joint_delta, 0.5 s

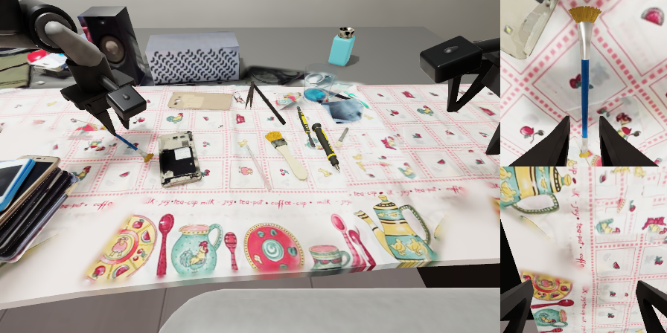R joints -135 74 -108 -115 26 26 -82, 337 -251 138, 2 -2 -100, 100 -1 2, 89. L joints -92 66 -85 -85 1 -30 -74, 460 314 41, 1 0 -100, -78 63 -1, 24. Torso joints 360. Base. Camera 65 58 340, 69 -1 -72, -1 -100 0

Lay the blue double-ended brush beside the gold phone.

L508496497500492503511499 B500500500
